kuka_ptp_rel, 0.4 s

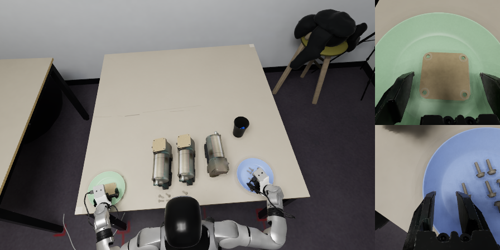R joints 12 -71 -17 5 41 27 54, 235 -323 58, 55 35 -76, 51 -86 -3, 25. L joints 16 59 33 -2 -55 41 -10, 254 386 37, 77 13 -63, 17 -98 1, 81. Camera -86 -8 1174, 52 -2 -85, -7 -100 -2

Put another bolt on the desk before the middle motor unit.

R: PTP_REL {A1 -4.99, A2 0.61, A3 4.48, A4 8.30, A5 -2.51, A6 -4.71, A7 3.27}
R: GRIP(26.0)
L: GRIP(81.8)
